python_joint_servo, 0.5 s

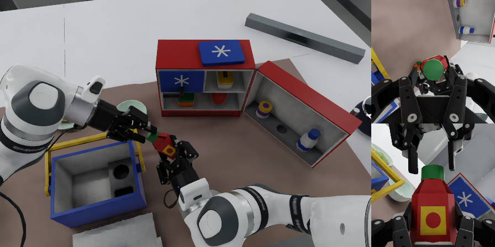R joints 36 -5 16 -144 -129 123 106, 474 -18 215, 98 20 -6, 19 -69 70, 59. L joints -17 7 -7 -108 -54 107 13, 495 30 253, -23 -75 -62, -12 -61 78, 59. Camera 135 9 834, 54 -13 -83, -23 -97 0
right.servo_j([0.621, -0.081, 0.272, -2.511, -2.245, 2.151, 1.851])
right.gripper.move(0.059)
left.servo_j([-0.301, 0.120, -0.122, -1.878, -0.947, 1.867, 0.227])
left.gripper.move(0.059)

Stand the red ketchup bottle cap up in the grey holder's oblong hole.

right.servo_j([0.621, -0.085, 0.272, -2.515, -2.245, 2.153, 1.850])
right.gripper.move(0.019)
left.servo_j([-0.301, 0.137, -0.123, -1.880, -0.987, 1.871, 0.235])
left.gripper.move(0.018)
